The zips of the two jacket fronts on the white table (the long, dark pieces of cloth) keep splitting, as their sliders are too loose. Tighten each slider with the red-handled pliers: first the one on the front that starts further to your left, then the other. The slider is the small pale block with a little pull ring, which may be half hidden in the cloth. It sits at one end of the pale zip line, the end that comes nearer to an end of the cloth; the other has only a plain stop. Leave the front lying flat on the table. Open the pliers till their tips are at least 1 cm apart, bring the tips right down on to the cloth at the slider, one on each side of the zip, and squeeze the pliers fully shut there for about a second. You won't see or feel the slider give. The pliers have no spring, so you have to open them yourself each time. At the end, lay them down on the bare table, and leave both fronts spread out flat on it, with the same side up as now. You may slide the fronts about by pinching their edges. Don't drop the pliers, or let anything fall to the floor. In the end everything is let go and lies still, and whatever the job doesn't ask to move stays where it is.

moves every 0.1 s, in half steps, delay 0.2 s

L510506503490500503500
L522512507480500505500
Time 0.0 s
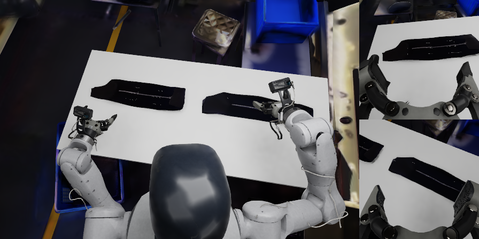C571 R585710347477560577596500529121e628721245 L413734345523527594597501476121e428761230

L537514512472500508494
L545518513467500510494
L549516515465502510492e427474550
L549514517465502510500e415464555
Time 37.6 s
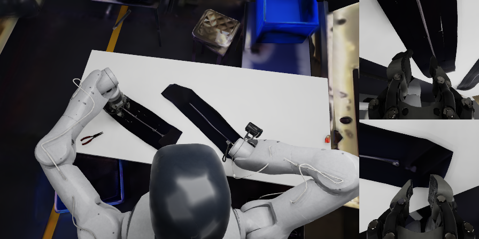C571 R571767306522594528580499440027e601645264 L430761351511599492577497564027e398681284

L409508453495440510500e506404470
L413512453497442510500e500426468
L423514455499448510500e494448468
L439514460498456508500
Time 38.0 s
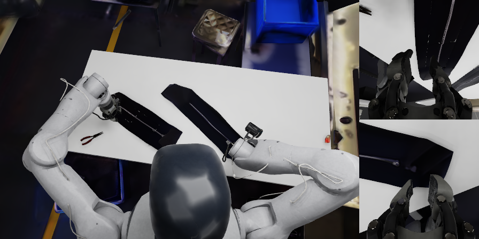C571 R571767306522594528580499440027e601645264 L420763345511599492555501584027e398667281

L454514465500460506500
Re492494500 L456516463500460504496
Re490494501 L458514462500462502500e499474482
L456514467500460504500e511468489
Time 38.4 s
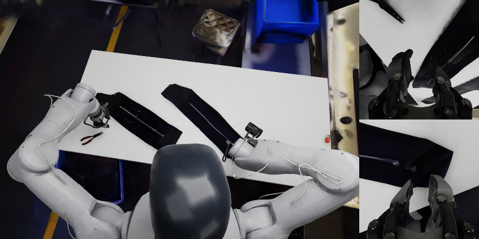C571 R571768306521594528580499440027e601645264 L406766337507600496521503598027e396660274

L448514465498460508500
L452516465498460504500
L454516465500460504500
L454516465500460504500e510480493
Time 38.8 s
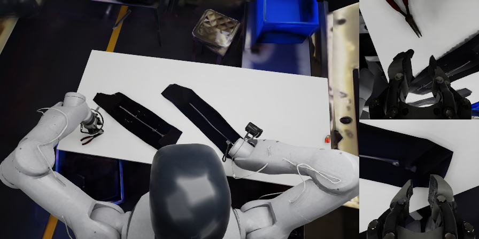C571 R571767306522594528580499440027e600644264 L399769332505600498496502600024e395656271

L458514464498462504500e512482497
L470508476498478504500
L477508481500482502500
L477510483500478502500
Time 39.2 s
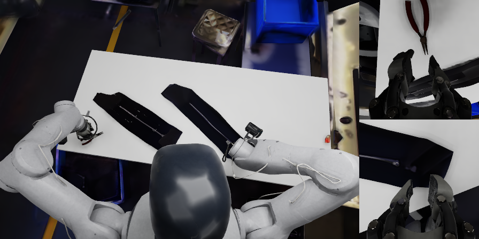C571 R571767306522594528580499440027e600644264 L389772325502600499469502595024e396653269

L477510479500478502500
L485506485500484502500
L487506487500486500500
L489506489500488500500
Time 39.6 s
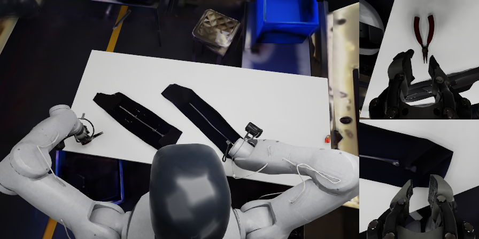C571 R571767306522594528580499440027e600644264 L385773322500600500457500590024e395653268

L489504491500490500500
L492504492500492500500e483508485
L492504492500492500500e479510483
L498504494500490500500
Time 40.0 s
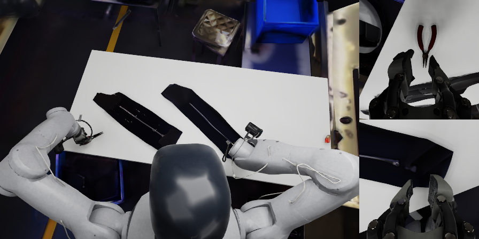C571 R571767306522594528580499440027e600644264 L382774320499600500450500587024e394653267

L498502496500492500500
Le487506491
Le487506491
L504500502
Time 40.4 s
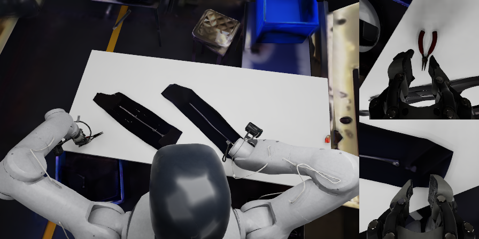C571 R571767306522594528580499440027e600644264 L381775319499600500446500584024e392654265

hold
hold
hold
hold
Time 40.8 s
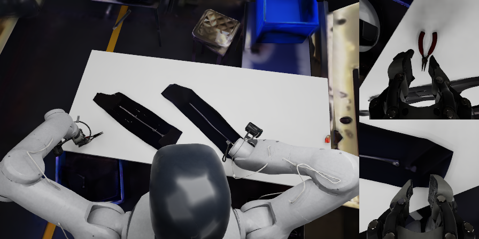C571 R571767306522594528580499440027e600644264 L381775319499600500446500584024e390655264

L500504500
L500508500
L498512498500498500500
L498514500e479520491
L498514500500496500500e475524487
L500516502
L500516502
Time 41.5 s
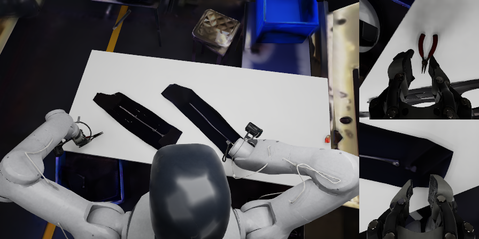C571 R571767306522594528580499440027e600644264 L381777319499600499445500584024e389657264

L498514500
L498514498500498500500e481522489
L498516500e477526485
L500514500
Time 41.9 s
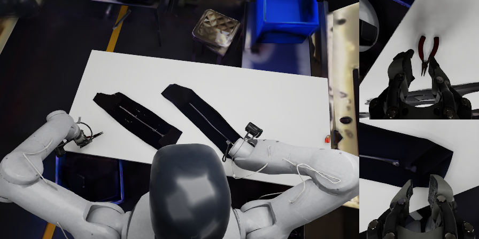C571 R571767306522594528580499440027e600644264 L380780319499600499444500583024e387660263

L498514502502498500500
L498516500
L498514498e485522491
L498514498e481526489
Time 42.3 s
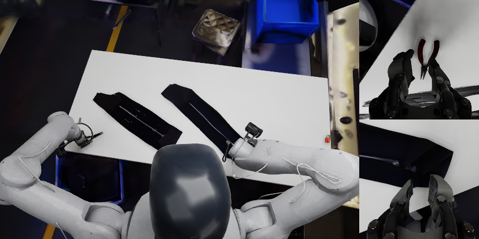C571 R571767306522594528580499440027e600644264 L381782319499600500444500583024e384663262

L502516500
L502514500
L498512500
L498512500e488522493
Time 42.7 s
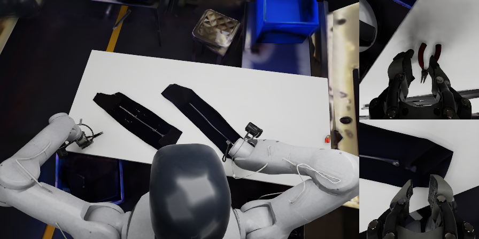C571 R571767306522594528580499440027e600644264 L381785319500600500443500582024e382667261

L498512500e485524491
L502514500
L500500500
L500500500
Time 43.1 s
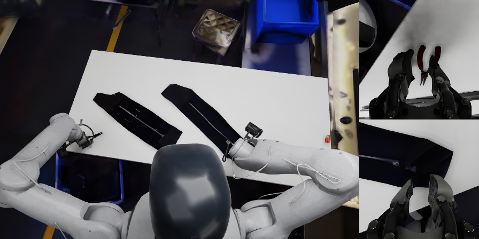C571 R571767306522594528580499440027e600644264 L380786319499600500444499583024e381669260

hold
hold
hold
hold
